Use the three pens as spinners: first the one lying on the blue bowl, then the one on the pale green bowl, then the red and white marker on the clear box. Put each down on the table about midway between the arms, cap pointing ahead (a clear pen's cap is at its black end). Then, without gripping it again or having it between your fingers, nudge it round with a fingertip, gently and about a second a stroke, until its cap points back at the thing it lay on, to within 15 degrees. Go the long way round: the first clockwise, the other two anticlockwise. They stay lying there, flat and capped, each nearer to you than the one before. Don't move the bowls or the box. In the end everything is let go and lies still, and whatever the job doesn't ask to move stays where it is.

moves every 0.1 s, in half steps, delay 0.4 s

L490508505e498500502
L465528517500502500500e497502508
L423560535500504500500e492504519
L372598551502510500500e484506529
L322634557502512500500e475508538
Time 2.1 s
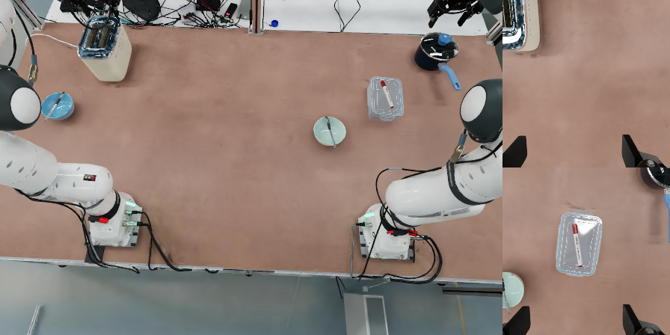C568 R653671441503600496600497504089e634616328 L382667446502600499600498495089e368614330

L281664546502516502500e467510543
L338624528502512502500e476508530
L324634509502514504500e470510531
L308644488502518504500e462510527
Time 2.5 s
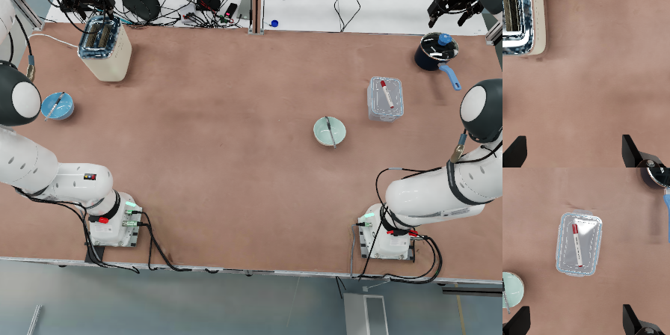C568 R653671441503600496600497504089e634616328 L368678452503600499600497494089e367615333

L270670461502522504500e448514528
L322630461500516504500e457510520
L322638439500516504500e453512518
L331638424502520504500e451514514
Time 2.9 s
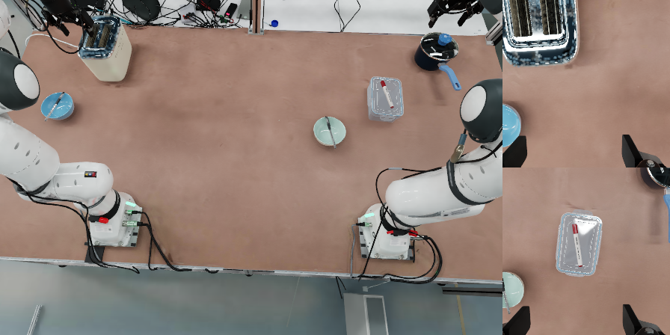C568 R653671441503600496600497504089e634616328 L339701456503600500599497488089e361617340

L325648400502522506500e447514510
L330650382500520504500e445516509
L355632380500518504500e448516504
L393602399500516504500e458512501
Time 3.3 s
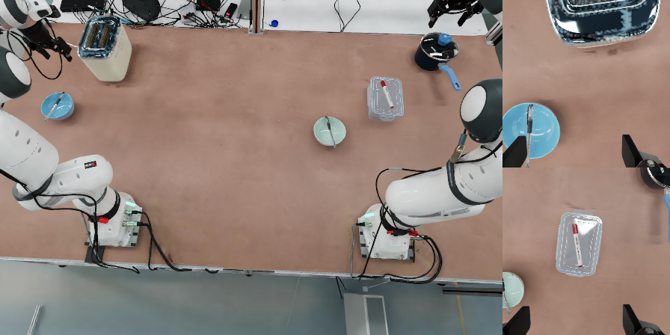C568 R653671441503600496600497504089e634616328 L308725447502600500598498482089e353619344

L436562433500514504500e476506498
L471526466500512504500e492502495
L489504489500510506500
L496494498500508506500
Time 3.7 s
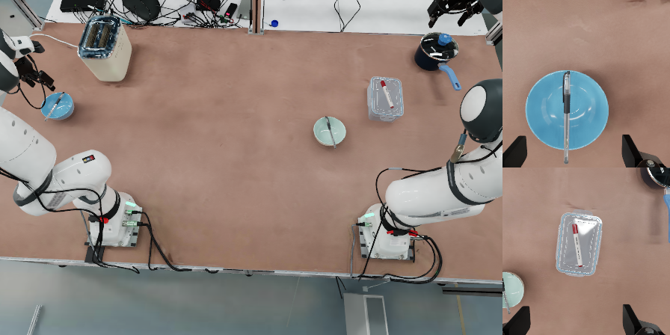C568 R653671441503600496600497504089e634616328 L283747429502600500597498475089e346622345

L498492498500506504500
L500492498500506504500
L500492498500506504500
L500494498500506504500
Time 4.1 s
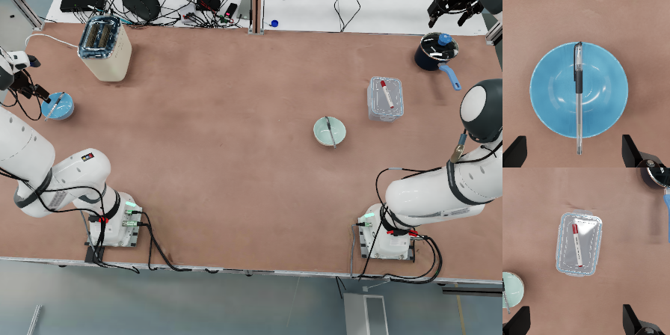C568 R653671441503600496600497504089e634616328 L280751425502600500596498473089e343623346

L502494498
L504494496
L504494496
L504494496
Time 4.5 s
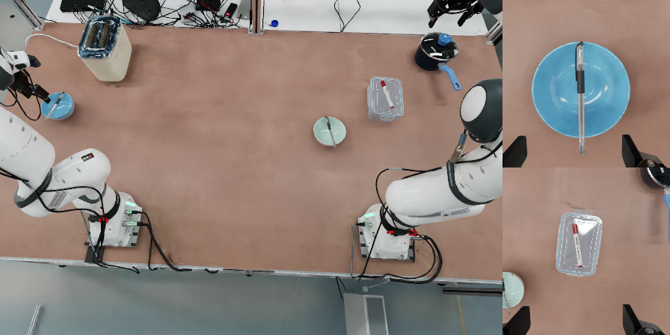C568 R653671441503600496600497504089e634616328 L279751425501600500596499472089e343623346

L502494496
L502496498
hold
hold
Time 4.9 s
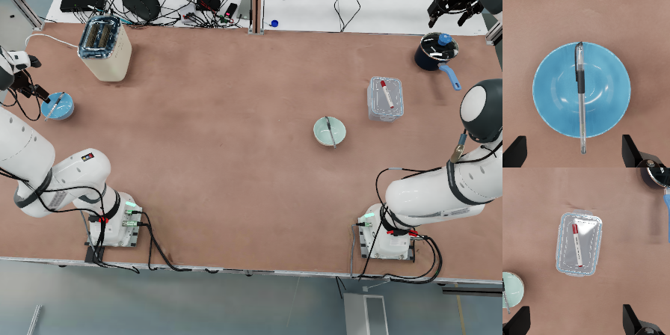C568 R653671441503600496600497504089e634616328 L279751425500600500596500470089e343622345

hold
hold
L503524508500498500460
L505544516500496500460
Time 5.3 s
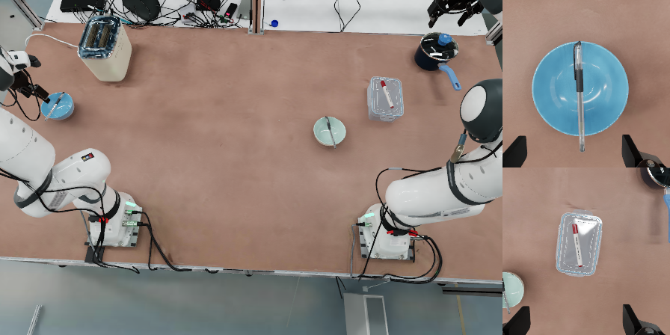C568 R653671441503600496600497504089e634616328 L280750425500600500595500470089e344622345

L508568521500496500460
L506586526498494498467
L502592524498492498484
L498590524498492498490
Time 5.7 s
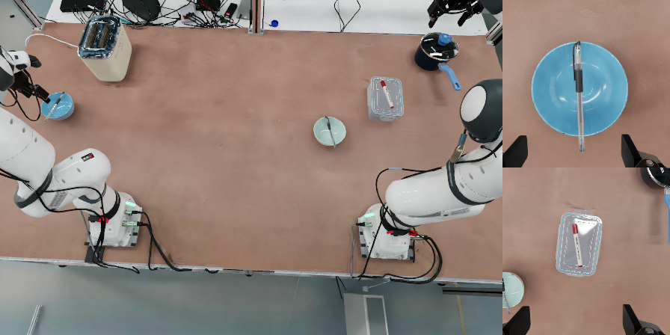C568 R653671441503600496600497504089e634616328 L280751425500600500595501470072e343622346

L496576520498492500500
L494560519500492500500
L491540517500492500500
L491526515498492500500
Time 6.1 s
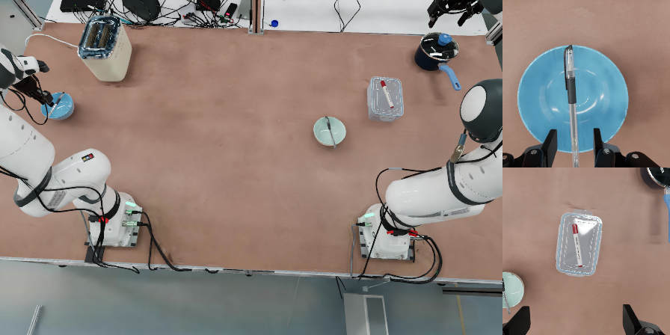C568 R653671441503600496600497504089e634616328 L282761426500600500595500469039e341625349

L491520513498492500500
L491518515498492500500
L491518513498492500500
L491518513498492500500
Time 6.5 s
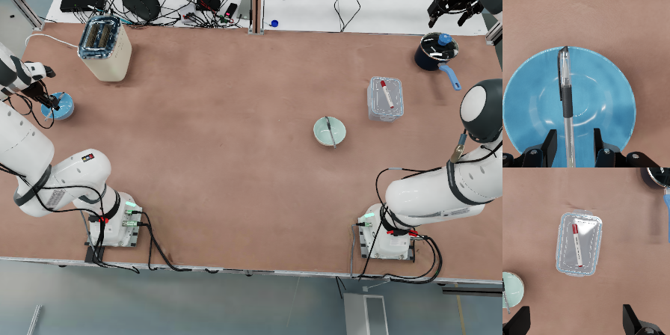C568 R653671441503600496600497504089e634616328 L283767427500600500595500469039e339627352

L491520513498492500462
L491520513498492500462
L491522513498492500463
L489520515500494500480
L491518513500498498492
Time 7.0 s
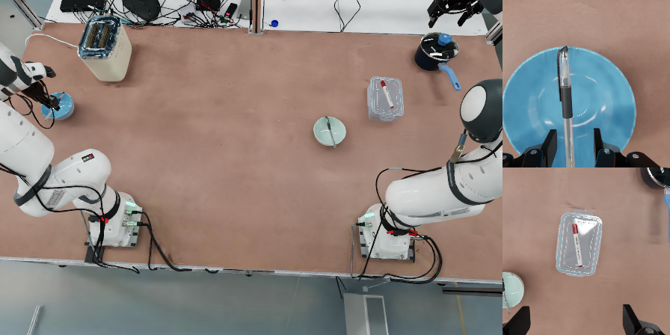C568 R653671441503600496600497504089e634616328 L283767427500600500595500470037e339627353

L493518509500498498492
L495516508498498498492
L497516506
L496494504
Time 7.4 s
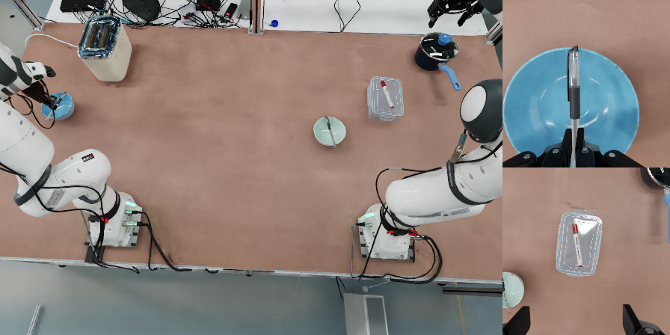C568 R653671441503600496600497504089e634616328 L282767428499600500596501472008e339628353

L498470502
L506448496
L513428489
L532420471
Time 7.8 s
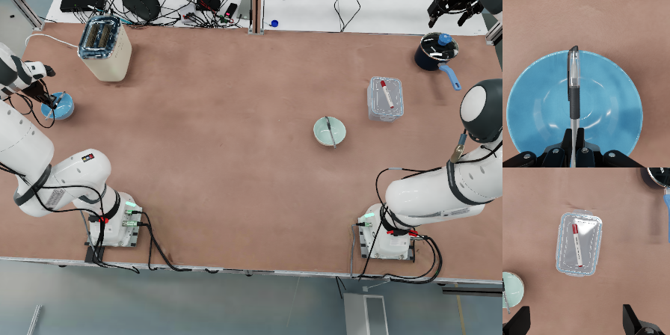C568 R653671441503600496600497504089e634616328 L282767429499600501596501472008e339628353

L550416454
L569424438
L582438425
L589448416
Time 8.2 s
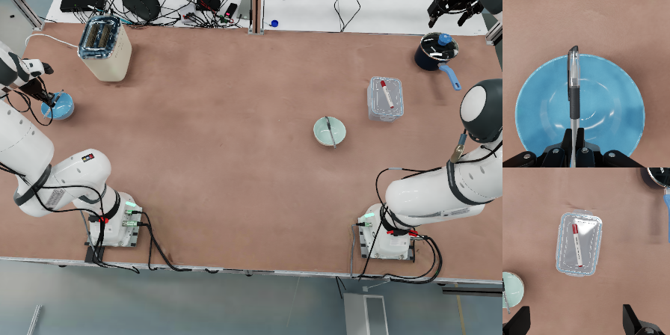C568 R653671441503600496600497504089e634616328 L281764430499600500596501472008e340627352

L591454412
L589456414
L584456419
L565462436
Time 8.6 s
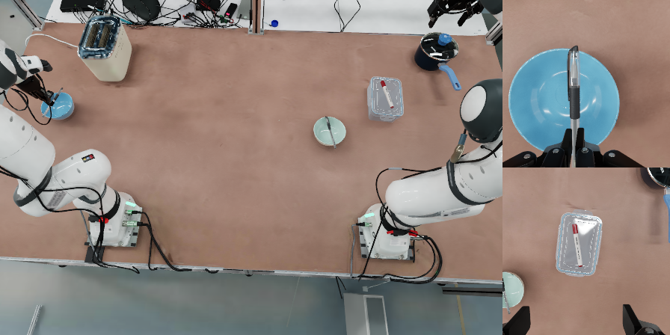C568 R653671441503600496600497504089e634616328 L288757424500600499596500472008e345622346

L559464443
L554468449
L550470454
L545472458
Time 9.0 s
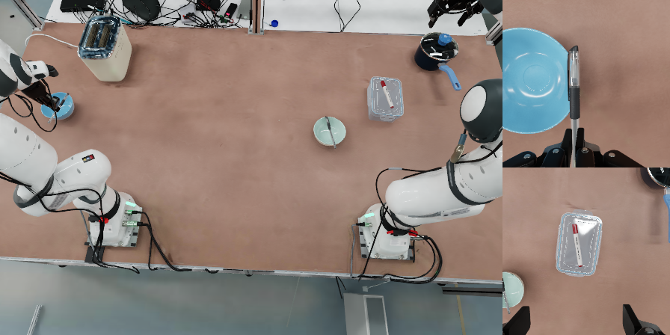C568 R653671441503600496600497504089e634616328 L298754415501600498596499472008e351618338

L541472462
L537472467
L534474469
L534474471
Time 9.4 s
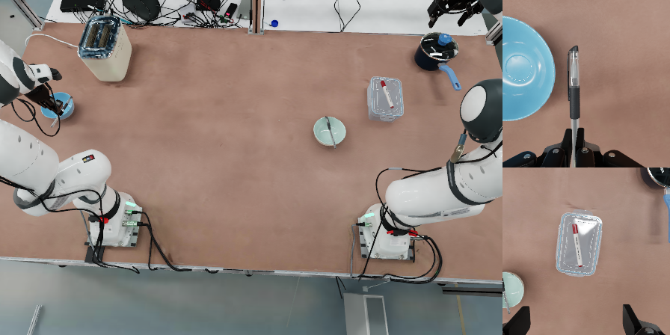C568 R653671441503600496600497504089e634616328 L303753410501600498596498472008e355616333

L532474471
L532476471
L530476473
L526478478
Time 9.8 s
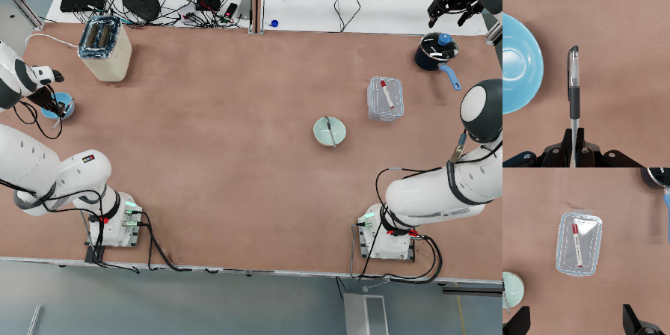C568 R653671441503600496600497504089e634616328 L306752408501600498596498472008e358615330

L522478480
L519478484
L517480485
L517480485
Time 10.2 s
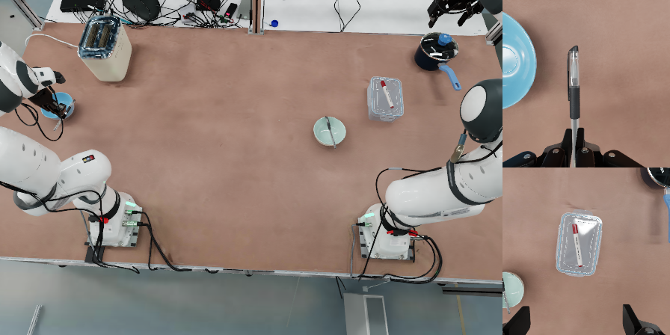C568 R653671441503600496600497504089e634616328 L307752406501600498596499472008e359614328

L517480485
L515480487
L511480493
L506484498
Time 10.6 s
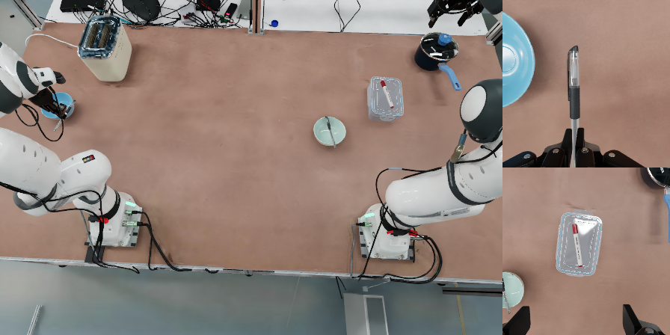C568 R653671441503600496600497504089e634616328 L308752406501600498596499472008e360614326

L502490502
L500498504
L500502506
L499506506
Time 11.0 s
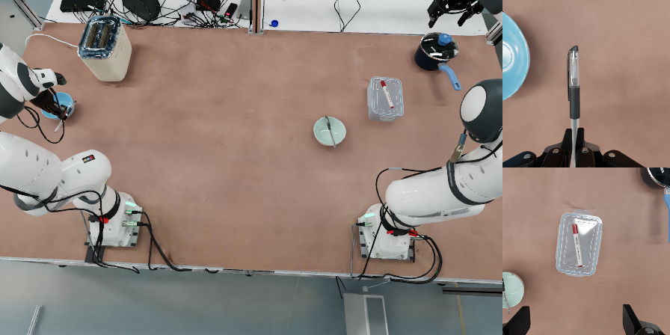C568 R653671441503600496600497504089e634616328 L310749404500600499596500472008e362614324

L499506506
L499506506
L498506504
L498506504
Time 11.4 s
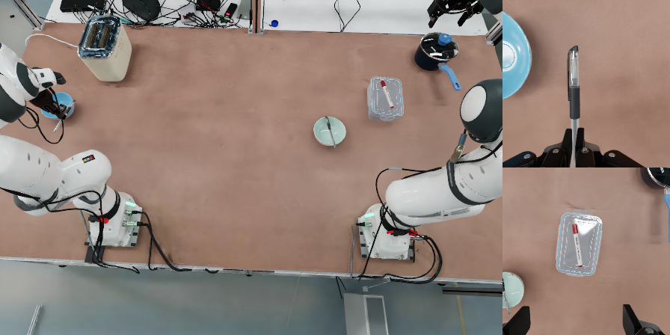C568 R653671441503600496600497504089e634616328 L310748404499600500596501472008e363613322

L496506504
L496506504
L496504504
L496504504
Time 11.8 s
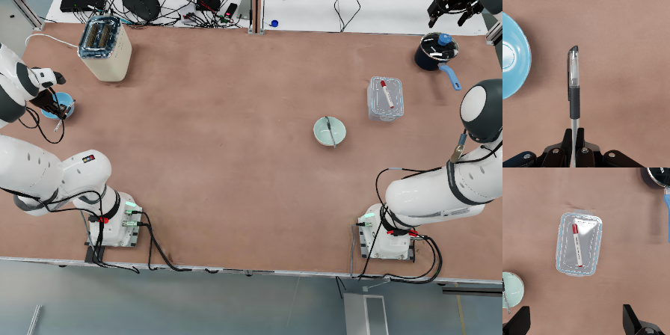C568 R653671441503600496600497504089e634616328 L310749404500600500596500473008e363614322

L497502506
L496500504
L496498502
hold
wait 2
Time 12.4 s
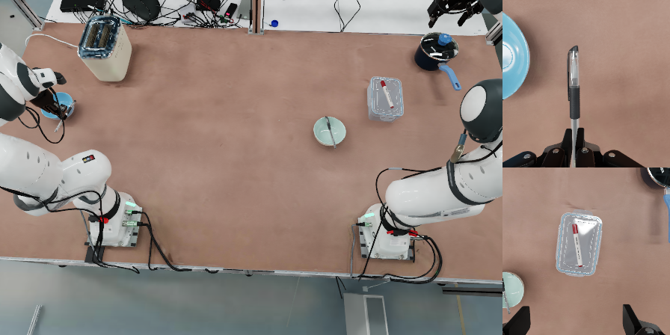C568 R653671441503600496600497504089e634616328 L310749404500600499596500473008e363614323

hold
L504500502e502500498
L513500515e498500504
L527500536502498500492e495502512
L549502560e492502525
L573504586500494500492e489506539
L597510608500492500492e486508553
L621514622500490500492e488512567
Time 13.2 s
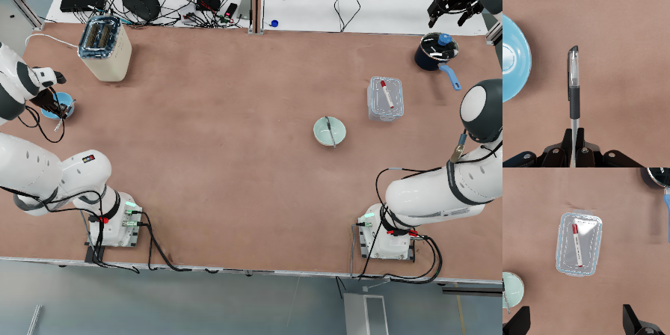C568 R653671441503600496600497504089e634616328 L311749405500600500596500472008e362614324

L645518630500488500492e493516579
L668522633500488498492e501520588
L692526631500488498492e512524593
L715528623498486498492e526528598
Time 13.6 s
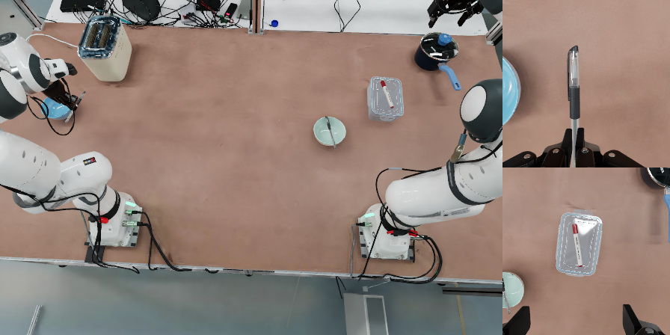C568 R653671441503600496600497504089e634616328 L323749419500600501597500474008e362614329

L738532609498486500492e544532599
L754536591498486502492e562538595
L769540568498486502492e576542590
L777544543498484502492e589546579
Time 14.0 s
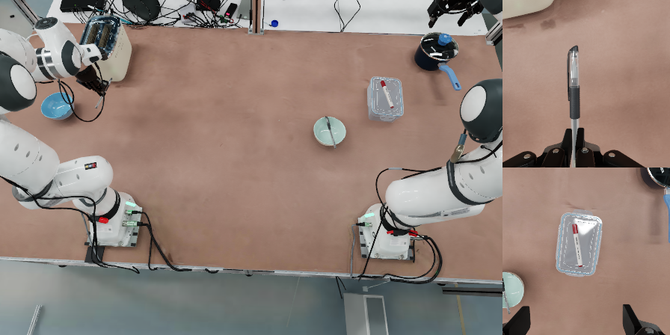C568 R653671441503600496600497504089e634616328 L352751438501600501598499478008e364617340

L779546519498484502492e600548568
L780548493498484502492e611552555
L776548469498486504492e618554540
L765550448498486504492e621554526
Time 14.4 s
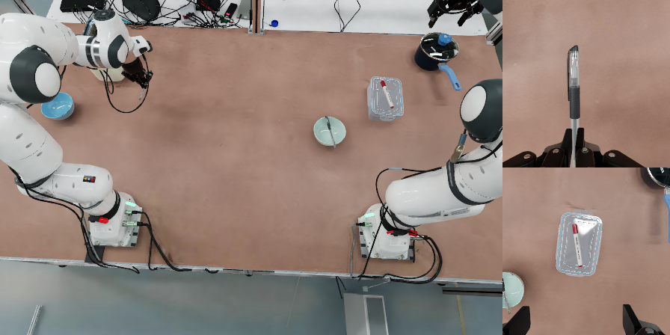C568 R653671441503600496600497504089e634616328 L395756448502600501599498484008e374622352

L747548431500486506492e619554512
L724546417500486506492e614552498
L699544411500486506492e605550489
L671540409500488506492e595546480
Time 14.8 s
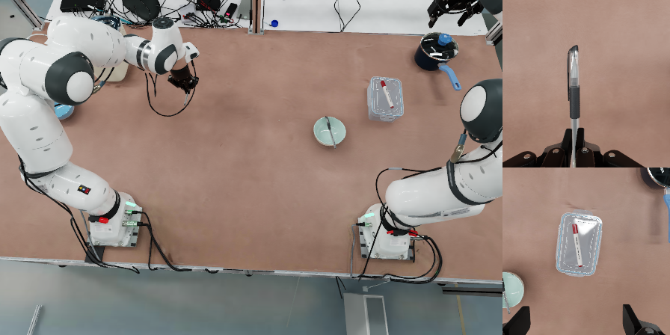C568 R653671441503600496600497504089e634616328 L441764443503600500599497489008e390629359

L642534416502490506492e582540477
L612526428502490506492e568534476
L582518445502492506492e552526478
L548510470502492506492e535518483
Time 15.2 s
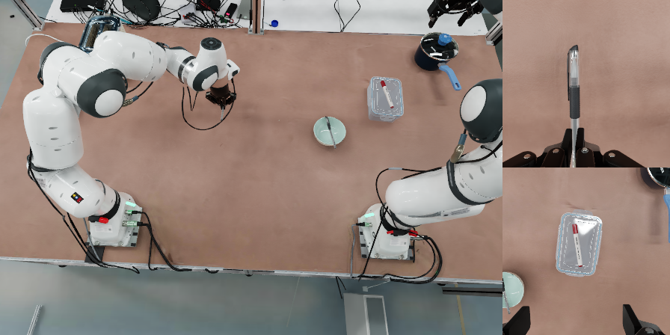C568 R653671441503600496600497504089e634616328 L476771427502600499600498494008e405636358

L517502491502494506492e519510488
L498498504502494506492
L491494509502494506492
L491494509502494506492
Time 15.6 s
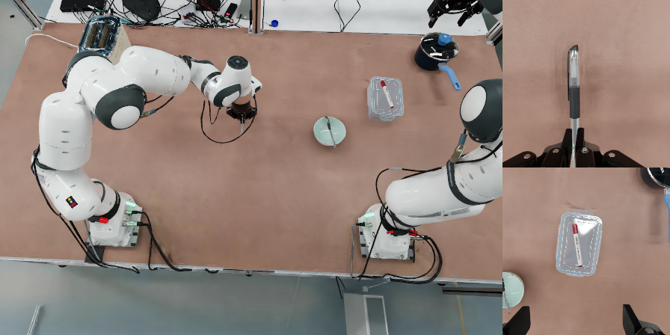C568 R653671441503600496600497504089e634616328 L493775414502600499600498495008e414641356

L492494505502496506492
L494494502500496504492
L496494500
L496496500
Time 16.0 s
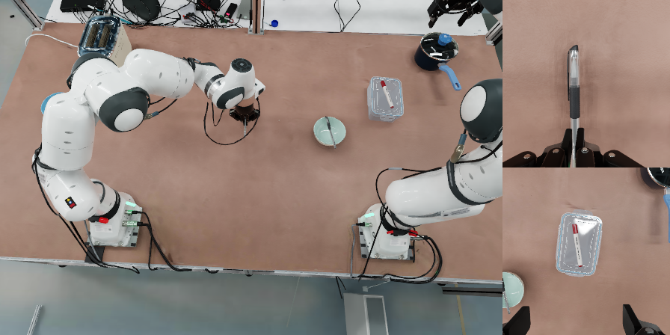C568 R653671441503600496600497504089e634616328 L494776415502600499600498496008e415642356

hold
hold
hold
hold
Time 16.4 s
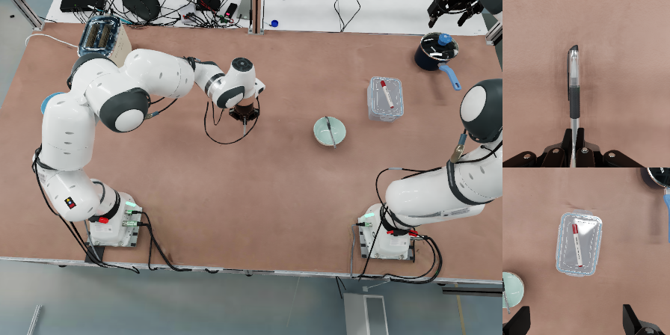C568 R653671441503600496600497504089e634616328 L493775415500600499600499498008e415642355

hold
L498512498
L500526498
L500536498
L500544500
L502538502
L506532505
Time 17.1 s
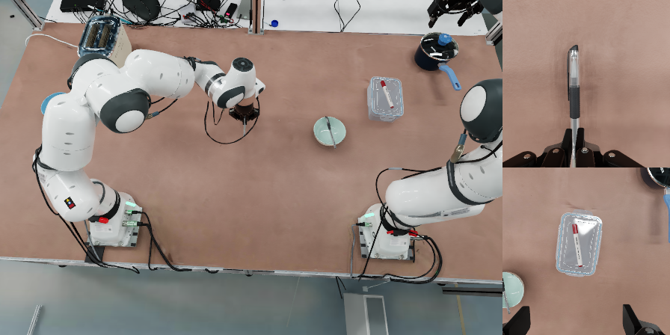C568 R653671441503600496600497504089e634616328 L493776415500600499600500498008e416642355

L511520507504500498519
L511512509504500496519
L513508509504500496519
L511508509504500496508
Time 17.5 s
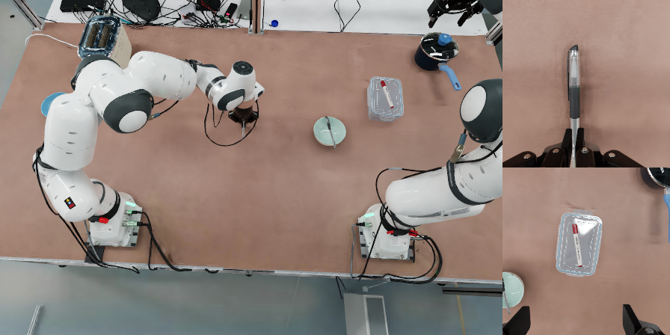C568 R653671441503600496600497504089e634616328 L492780414498600498600502498008e417644356

L511480507
L509450507
L527444492
L540442471
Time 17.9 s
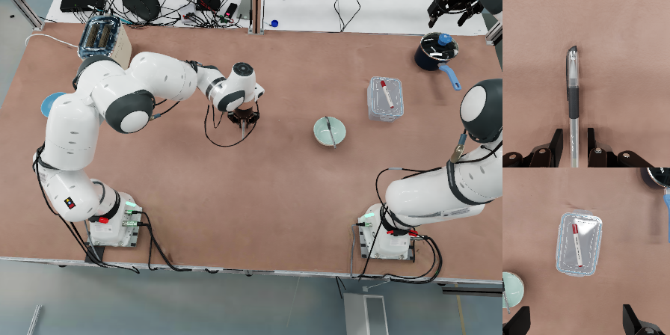C568 R653671441503600496600497504089e634616328 L492781414498600498600502498027e417644356

L550464452
L557488441
L538500455
L535514463
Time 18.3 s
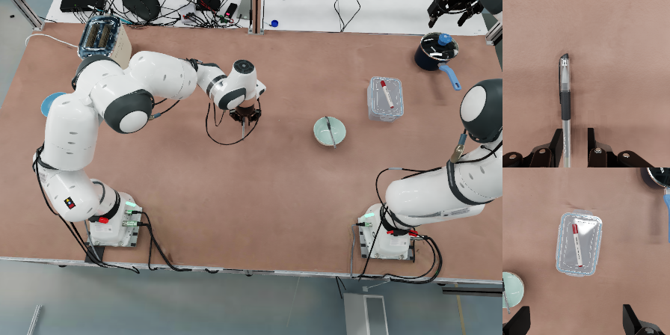C568 R653671441503600496600497504089e634616328 L496776415501600500600499499027e418643355

L532524473
L530528479
L514526481500500502474
L499520484500500502474
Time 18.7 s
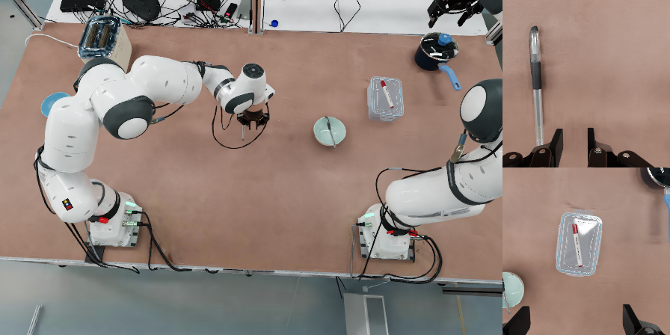C568 R653671441503600496600497504089e634616328 L504774407501600500600499498027e420643352

L487512487500500502475
L481506490500502500491
L479504490
L479504490
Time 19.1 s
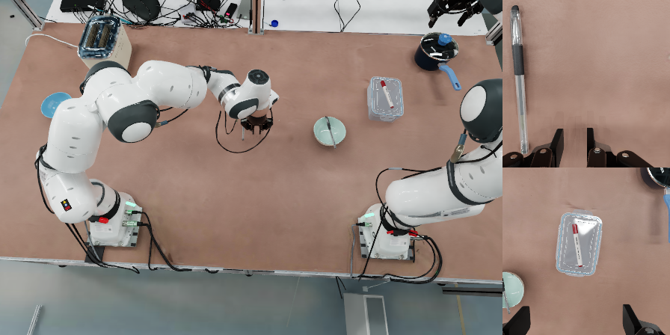C568 R653671441503600496600497504089e634616328 L506777403500600500600500499009e422645351

L479502490
L483498491
L485496493
L488492495
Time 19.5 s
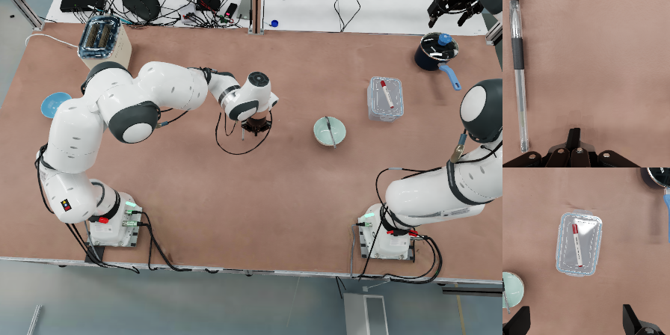C568 R653671441503600496600497504089e634616328 L505778402499600499600501499001e422645351

L488492495
L488492495
L488492495
L488490495
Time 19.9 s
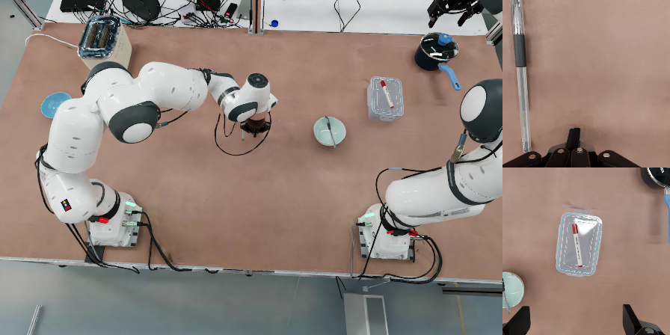C568 R653671441503600496600497504089e634616328 L504779402499600499600501499001e422645351

L492492497
L494494499
hold
L498502502
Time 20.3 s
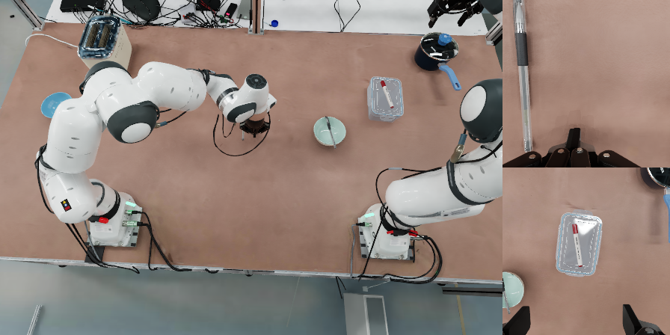C568 R653671441503600496600497504089e634616328 L503779401500600500600500499001e421644351

L498504500
L496502498
L496502496
L496500498
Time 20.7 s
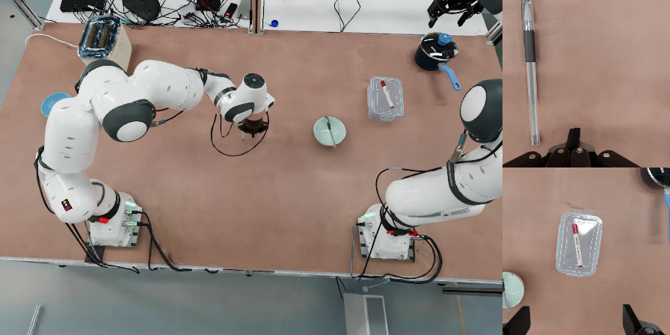C568 R653671441503600496600497504089e634616328 L502778401500600499600500498001e420642350

hold
hold
hold
hold
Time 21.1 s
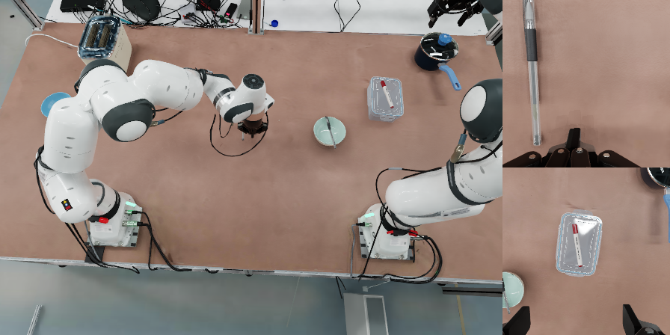C568 R653671441503600496600497504089e634616328 L502778400500600499600500498001e420642350

hold
L481506510
L461512515
L445516519
L437516517
L437508509
L438502501
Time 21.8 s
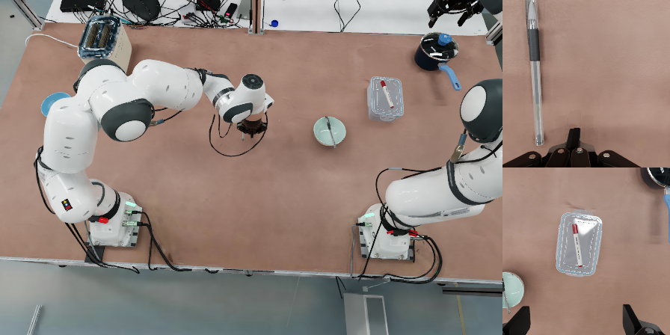C568 R653671441503600496600497504089e634616328 L500778401500600500600500498001e419642351

L436496499
L432494500
L428494508
L427496518
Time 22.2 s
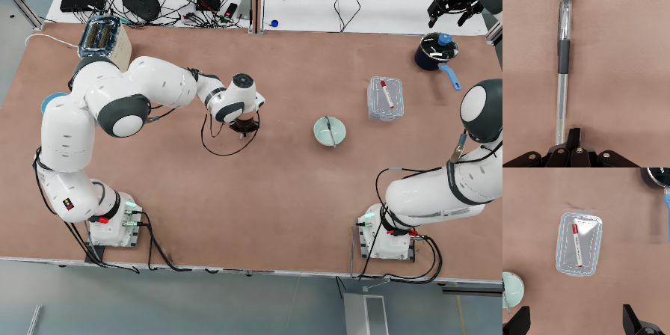C568 R653671441503600496600497504089e634616328 L491781403500600500600500498001e416640352

L428496528
L433498536
L445498537
L459498534
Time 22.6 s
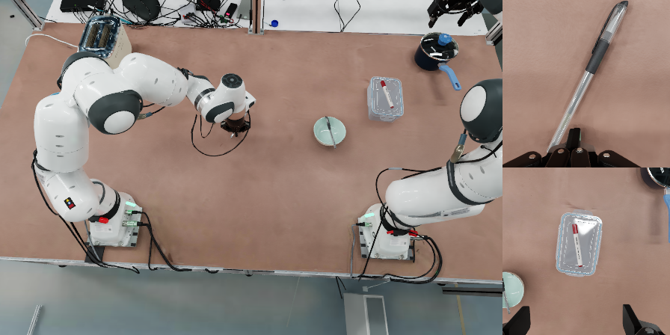C568 R653671441503600496600497504089e634616328 L481781404500600499600500498001e412637352

L489488509500488500500
L513480487500478500500
L526474472500472500500
L529474465500470500500
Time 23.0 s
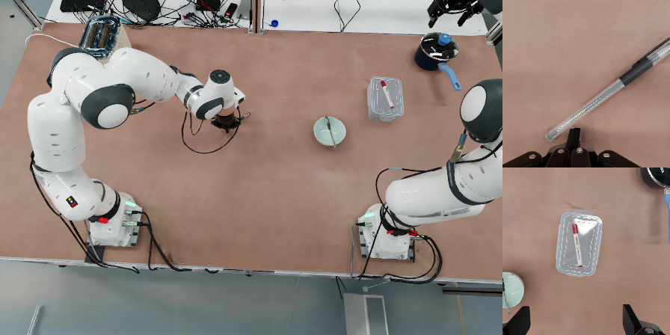C568 R653671441503600496600497504089e634616328 L472782409500600499600500498001e408635353

L520480470500446500500
L508486481498420500500
L501492490498400500500
L500494494498390500500
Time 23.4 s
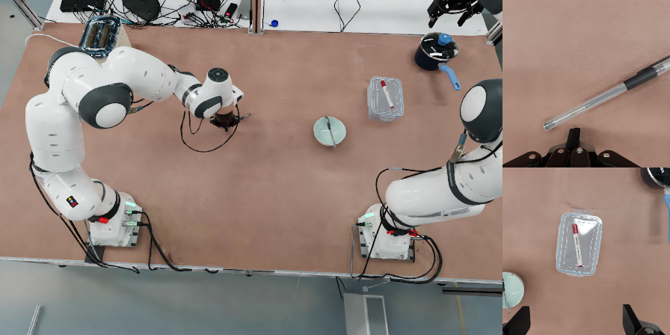C568 R653671441503600496600497504089e634616328 L474779408500600500600500506001e408634352

L502496496498388500500
L505494494498386500500
L512500497498418498500
L516506501498450498500
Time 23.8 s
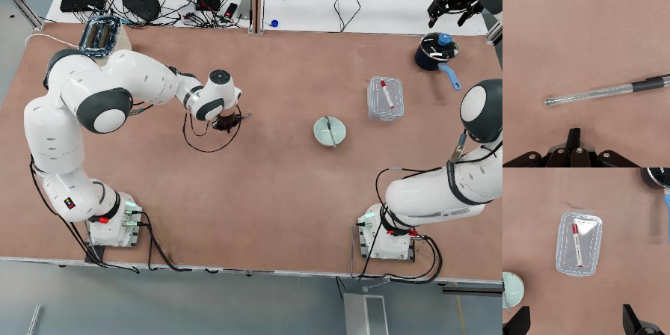C568 R653671441503600496600497504089e634616328 L475778406500600501589500546001e409633349

L518512504498474498500
L517514507498484500500
L519516508498488500500
L521518508498490500500
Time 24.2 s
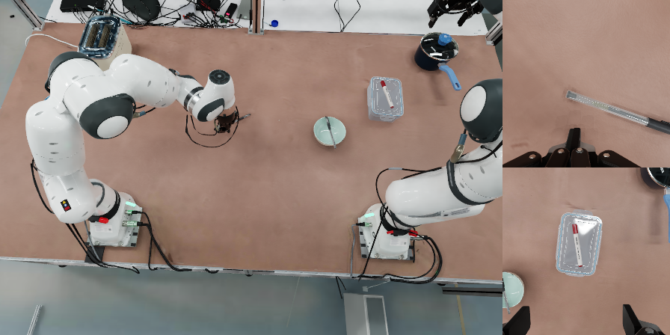C568 R653671441503600496600497504089e634616328 L475778406500600501562499579001e411633347

L521518508498490500500
L521518508498490500500
L521518508498490500500
L521516510498490500500
